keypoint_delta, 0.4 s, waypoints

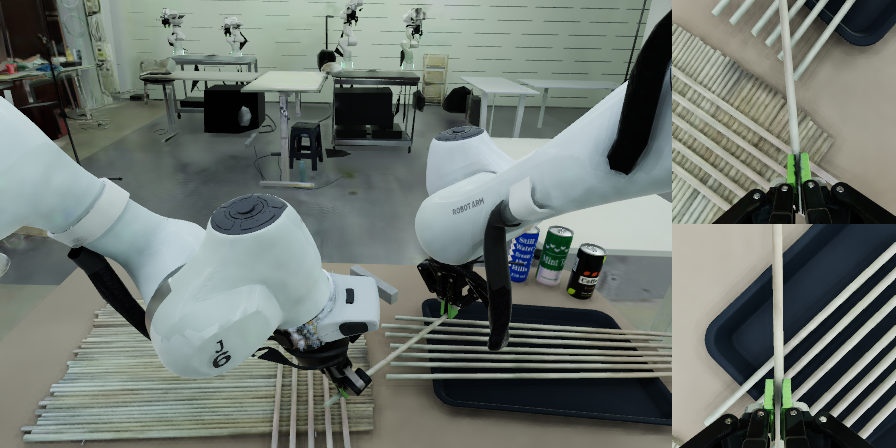R 220 484 624, 13 98 12, 67 0 -74, 6. L 22 484 441, 28 92 25, 66 0 -75, 6. Camera 554, 1 45 89, 100 -2 0

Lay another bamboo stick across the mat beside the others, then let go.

R448500503492500498492500515 L508500451481498526482498509
